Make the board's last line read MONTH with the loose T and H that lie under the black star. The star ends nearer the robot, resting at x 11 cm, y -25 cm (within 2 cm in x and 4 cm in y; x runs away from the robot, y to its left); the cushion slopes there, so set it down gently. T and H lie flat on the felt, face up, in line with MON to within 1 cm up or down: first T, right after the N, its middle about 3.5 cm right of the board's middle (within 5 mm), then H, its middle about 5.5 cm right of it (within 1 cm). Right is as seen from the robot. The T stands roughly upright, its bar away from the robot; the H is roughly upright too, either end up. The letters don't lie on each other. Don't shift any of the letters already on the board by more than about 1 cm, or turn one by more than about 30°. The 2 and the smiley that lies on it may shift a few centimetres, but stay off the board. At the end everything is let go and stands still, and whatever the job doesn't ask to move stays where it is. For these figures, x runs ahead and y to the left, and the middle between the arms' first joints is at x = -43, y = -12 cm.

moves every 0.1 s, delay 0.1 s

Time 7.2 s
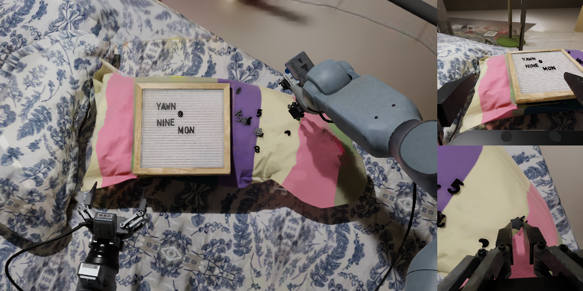C572 R546829380492597521583494556015e581696303 L448803330511522597599498489102e431753173

R502497501
hold
hold
hold
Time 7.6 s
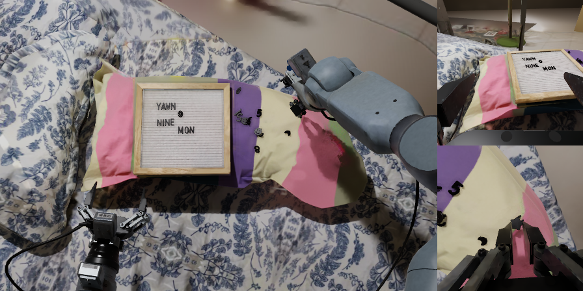C572 R547828380493597522582493556015e583693303 L448803330511522597599498489102e431753173

hold
R493501488504506503500
R487501477508511507500
R482502465508513509500
R479502465508513509500
R477502464509512509500
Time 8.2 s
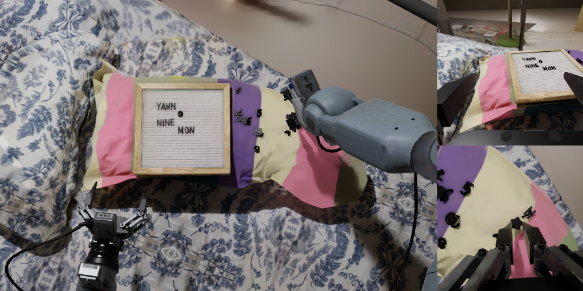C572 R542828373490592537592495539015e592693299 L448803330511522597599498489102e431753173

R481503465508512508500
R487504474504507505500
R489504480504506504500
R492502486507508503500
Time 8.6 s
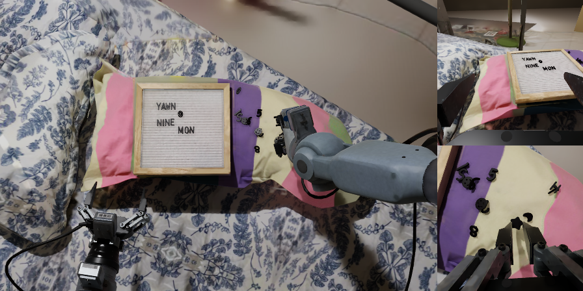C572 R536828364488587548596499526015e598697296 L448803330511522597599498489102e431753173

R492505481505508503500
R493504484503505503500
R497505493504504502500
R501507497504505501500
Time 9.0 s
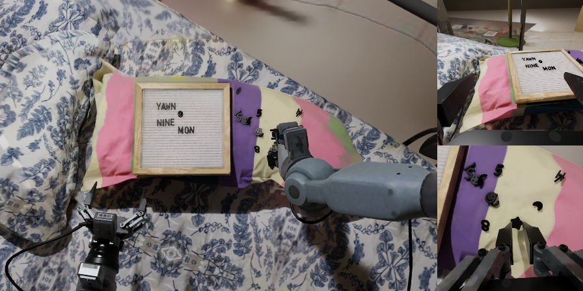C572 R533829359490582556598500518015e599701294 L448803330511522597599498489102e431753173

R500510496503504502500
R499508498503504502500
R501506499503503501500
R500506500
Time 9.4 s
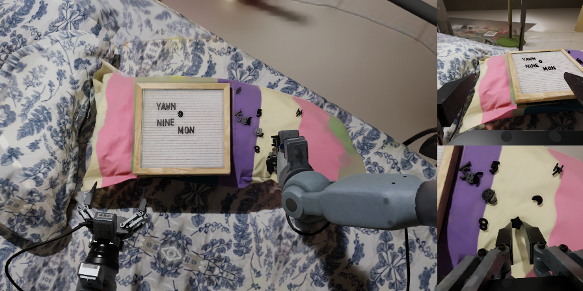C572 R533832358491580560599502513015e598705293 L448803330511522597599498489102e431753173

R501507500501501500500
R501504501500501500508e501508497
R501502501500501500508e502505497
R502500502500501500506
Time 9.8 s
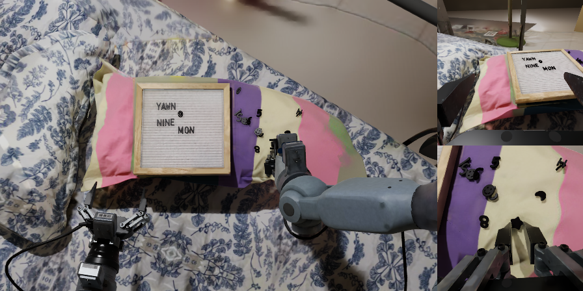C572 R532834358491580560599502512020e598708293 L448803330511522597599498489102e431753173

R503500501
R503500501
R503500501
R502500501
R502500501
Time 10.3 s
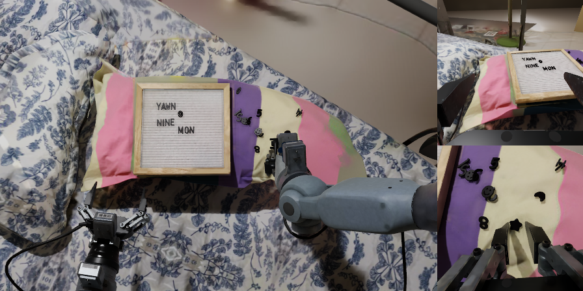C572 R533834358491580560599502512021e598708292 L448803330511522597599498489102e431753173

hold
hold
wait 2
R500496500
R500493500
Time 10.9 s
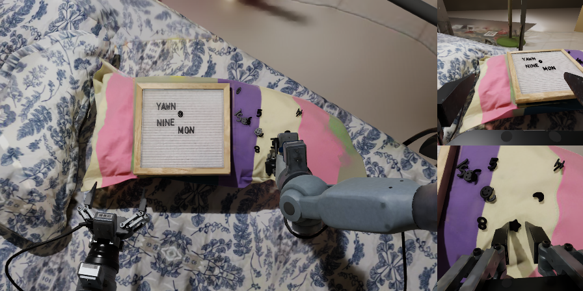C572 R534834358492580560599502511021e598707293 L448803330511522597599498489102e431753173

R503487507497504499500
R506483513494508498500
R509483527491515497500
R512488534487520496500
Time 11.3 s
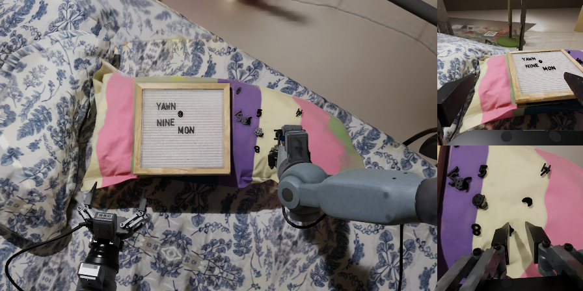C572 R538830361502586551600499498021e596705294 L448803330511522597599498489102e431753173

R514491541487522496500
R518493544487523497500e466511512
R518496538488521498500e466516508
R516499532490519499500
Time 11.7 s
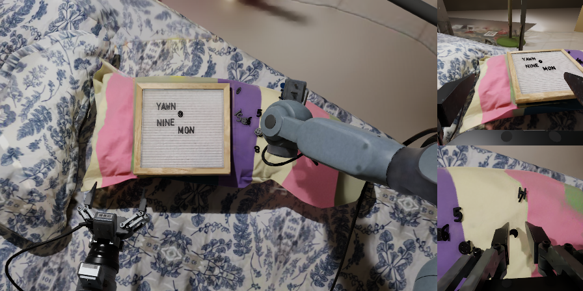C572 R544828375518594529595492470021e585707299 L448803330511522597599498489102e431753173

R512501522493514499500
R509500517495510499500
R506501508498505499500e489512499
R502501503e498509497
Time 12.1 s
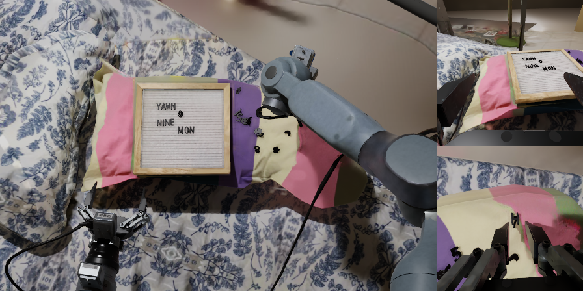C572 R548827382523595520590487458021e575710301 L448803330511522597599498489102e431753173

R497503497
R498501498
hold
hold
hold
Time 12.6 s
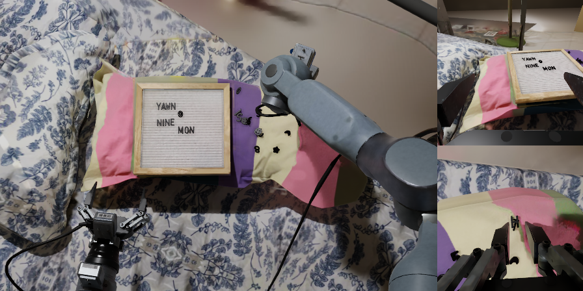C572 R548828381522596519590488457021e575712301 L448803330511522597599498489102e431753173

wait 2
R500506500500498500494
R501512500500496500494
R502513499499497500500
R501510499
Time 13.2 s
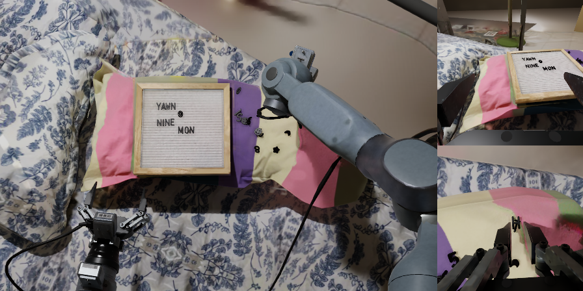C572 R548832381521596520591488460016e574713300 L448803330511522597599498489102e431753173

R499506501
R499504501e499508497
R499502500e500507497
R498502499
